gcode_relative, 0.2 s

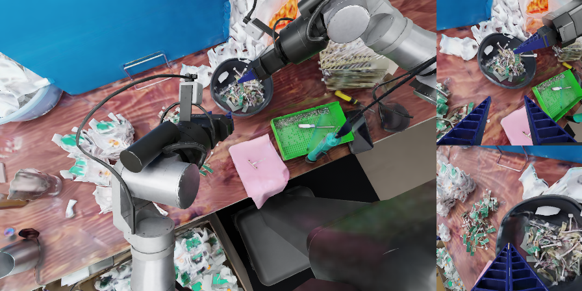R 443 57 156, 21 66 -72, 54 -69 -48, 3. L 357 160 201, 48 -59 -65, -49 -79 35, 54. Camera 184 236 713, 18 -8 -98, -39 -92 0

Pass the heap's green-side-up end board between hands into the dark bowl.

T1 G91 G1 X14.8 Y-24.2 Z-29.2 A-10.7 B-2.9 C1.0 S0.0
T2 G91 G1 X-14.3 Y26.6 Z-1.6 A-0.1 B-0.1 C0.1 S65.6
